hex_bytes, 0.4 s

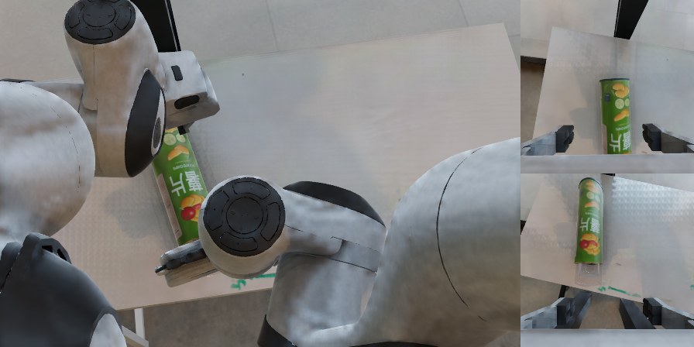R -23 797 194, -3 99 14, 94 -2 35, 78. L -153 803 357, 1 100 -1, 95 -1 33, 78. Camera 937, 0 94 35, 100 0 0

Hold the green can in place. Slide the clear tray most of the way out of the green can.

81872A8AE8068097E80008928708A77F280A7DE000
